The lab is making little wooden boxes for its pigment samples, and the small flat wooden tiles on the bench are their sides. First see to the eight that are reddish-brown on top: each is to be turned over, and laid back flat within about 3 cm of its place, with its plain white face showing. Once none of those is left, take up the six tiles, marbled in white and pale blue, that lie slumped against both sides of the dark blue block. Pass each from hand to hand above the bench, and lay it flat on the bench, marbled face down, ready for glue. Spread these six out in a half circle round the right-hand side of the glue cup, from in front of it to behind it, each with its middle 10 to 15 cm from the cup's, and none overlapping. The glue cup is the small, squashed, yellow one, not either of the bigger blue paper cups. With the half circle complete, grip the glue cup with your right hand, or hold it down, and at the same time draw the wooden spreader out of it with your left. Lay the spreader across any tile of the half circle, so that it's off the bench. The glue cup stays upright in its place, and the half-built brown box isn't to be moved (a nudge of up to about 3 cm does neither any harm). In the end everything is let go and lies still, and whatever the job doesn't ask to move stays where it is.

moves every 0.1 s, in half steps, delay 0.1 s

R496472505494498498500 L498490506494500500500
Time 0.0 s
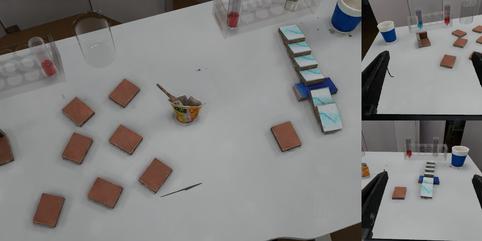C564 R595633290469495595595501531094 L439637241475501597596513525094

R494442513490498499500 L498480512487500500500
R494454511492498499500 L499482510491502501500
R490456518492498498494 L496482511494500500500
R483448526489496496494 L498482514491502501500
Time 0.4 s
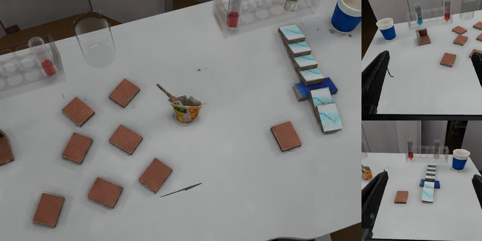C564 R594625292468499595595501532093 L439635243476506597596513523094

R481434534486494498500 L496480518487502500500
R488458524490498499500 L498484512491502501500
R476466528490492497500 L500486515493502502493
R478462541489498496500 L498486520491504501493
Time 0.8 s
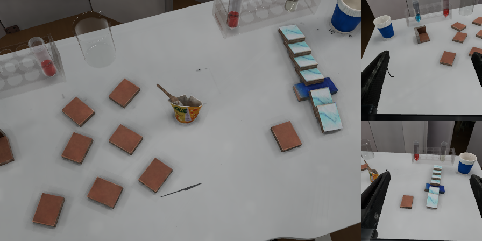C564 R590615297464507593593501536089 L439632246478513597597515520092

R467452550489494496500 L493484523487502500500
R474466534492494498500 L501488517492506499500
R462476534492488498494 L498490518492504499500
R464474547490494497494 L498490525492504499500
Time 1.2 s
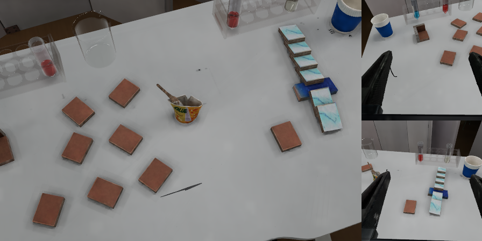C564 R585608304460512591591501541087 L438631249478519596597516519088

R454474557487492496500 L497490530490504499500
R467482538492494498500 L498492520492504499500
R465490537492494498500 L493496521491502501495
R452490544490492497500 L490496526491500501495
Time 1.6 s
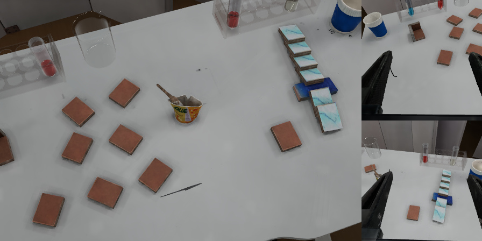C564 R578604312456518588590501544083 L438630254482525595598516514087

R442492555489490496500 L490500532488502498500
R460496540492494498500 L497498522492504499500
R459502535494494498494 L493500523494502500500
R447504540492492498494 L495502528492504499500
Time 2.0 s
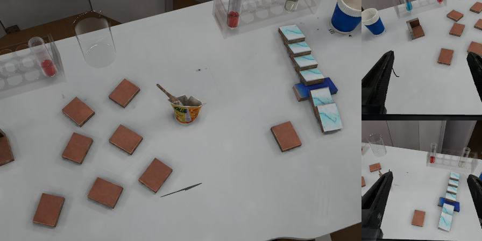C564 R569602320451524584587501550080 L437630259484532593598516512084

R436510549491492495500 L495506536488506498500
R455510534493494496500 L496504524494504500500
R457514530494494498500 L496506524494504500494
R447516533494492498500 L497510528492504499494
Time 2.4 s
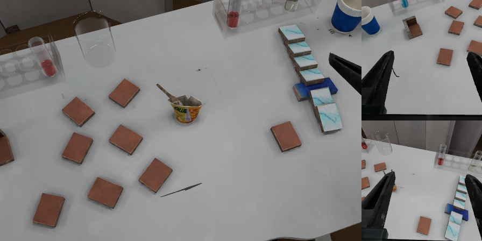C564 R560604326448529581584501554078 L436631263486537592598516508083

R433526539491492495500 L496518532488506498500
R453520527493494496500 L499510523494506500500
R455522523495494496500 L497510522494504500500
R446524525494494498500 L496514526494504500500
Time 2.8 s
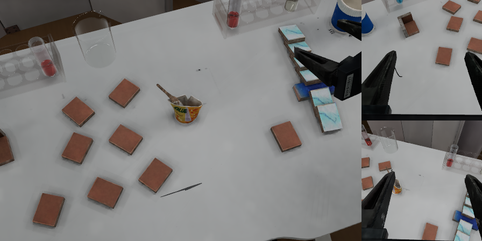C564 R549607332445533576581501558078 L435634269489543590599515504079

R433536527493492496500 L497522530490506499500
R453528521495494496500 L500516521492504499500
R455528517495494496494 L498518518494504498495
R446532516495494496494 L499518523494506498495
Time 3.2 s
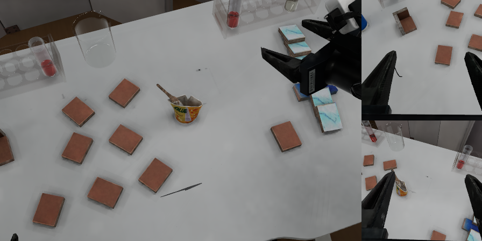C564 R540612336442537573579501562076 L435638273492547588599514501078

R436544517493492496500 L498528525490506499500
R456536513495494496500 L499520516492504499500
R457534509497494497500 L501518515494504498500
R449538509497494497500 L501524517494506498500
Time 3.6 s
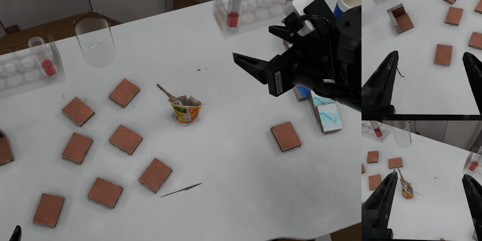C564 R529619338439541568575501566072 L435642277495551586599513498074

R439550508493492496500 L501532521492506498500
R458540507495494496500 L500524513494504498500
R459536504497494497500 L503524511494504498500
R451542501497494497500 L502526513494506500500
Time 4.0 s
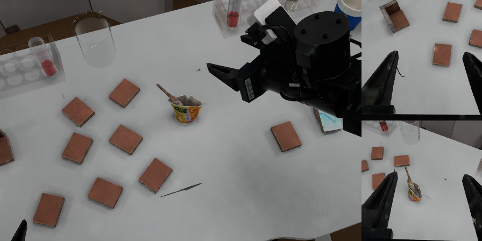C564 R521626339437544564572501569072 L435647279498554584599511495074

R440556497496492494500 L503536516490506499500
R460544500496496494500 L503524511492504498500
R463542497495496496495 L503524509494506498494
R456546494497494497495 L505528510494506498494
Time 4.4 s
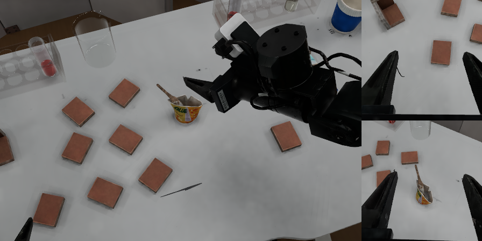C564 R512634338436548560568501573071 L435652282501558581599510492073

R446560491496492494500 L505538510492506498500
R464548495496496494500 L504528506494504498500
R466542493497496497500 L504526506494504498500
R459546489499494497500 L506530506495506496500
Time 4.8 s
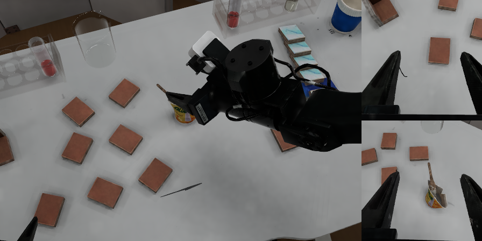C564 R503642337434550556565501576068 L436658283504561579599508489069

R453562483497492495500 L506536506491506495500
R468550488496496494500 L503528503492504498500
R471546486497496497500 L503522503496504499500
R465550485499494497500 L505526504496506499500
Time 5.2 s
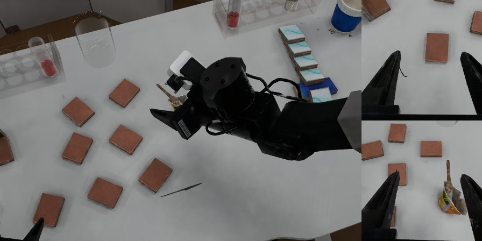C564 R496651334433553552561500579068 L436663284508564576599505486069

R459566476496492494500 L508534502492506498500
R472552483496496494500 L506524502494504498500
R474544483497496497495 L506518500496504499495
R474540483498496499495 L506518500497504497495
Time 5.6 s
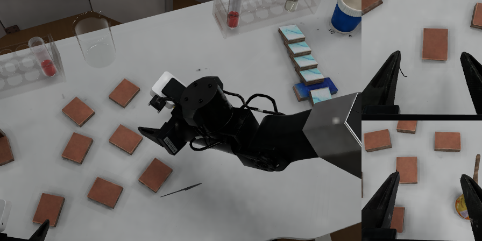C564 R489661330432556547557500582065 L437668285510567574599503483067

R475546481499496497500 L506520500497504497500
R480544483497496495500 L504516501496504499500
R487528489 L502510501
R490522493 L502508501
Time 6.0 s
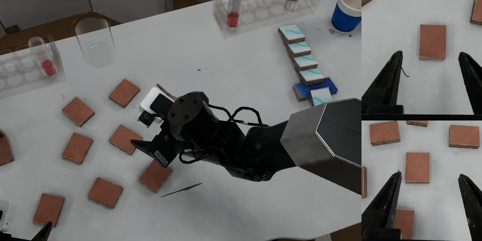C564 R485668326432558545554500584063 L438671284513568572598501482065

R492520493500498500500 L504508501498504499500
R492522493 L504510499
R494520494 L504508501
R494518494499500497500 L502506501
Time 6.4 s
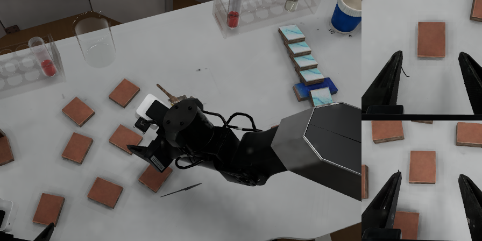C564 R484671325431558544554500584063 L438672285514569571598501481065

R494518494 L503508499
R493516496498498499500 L503508499498502499500
R497516497 L502506501
R498510499
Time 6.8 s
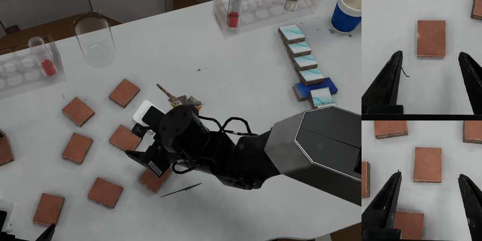C564 R483673324431559543553500585063 L439674284514569571598500481065

R500504500
hold
hold
hold
hold
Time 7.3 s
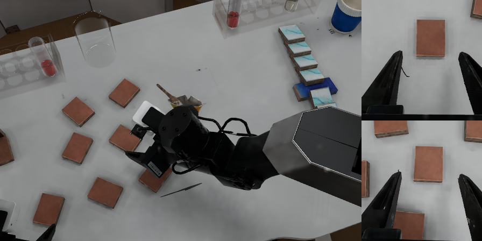C564 R483673324431559543553500585063 L439674284514569570598500480065

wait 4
R490520505 L505520510
R479540512 L508540520
R482550511501500498495 L508550515496500499494
R487544508501502498495 L506546508496500499494
R492530506 L503536503
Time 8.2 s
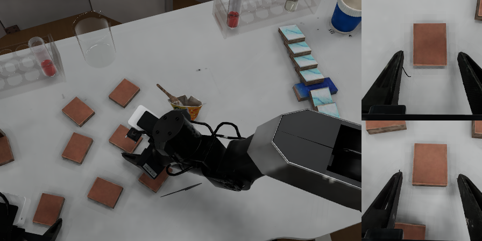C564 R480681325431559543553500585060 L440680288515569571598500478061

R492522504 L503530499
R497512503500500500460 L499518496496498499460
R499504504500500500460 L499508497498498499460
R501500503500500500460 L498500499500498500460
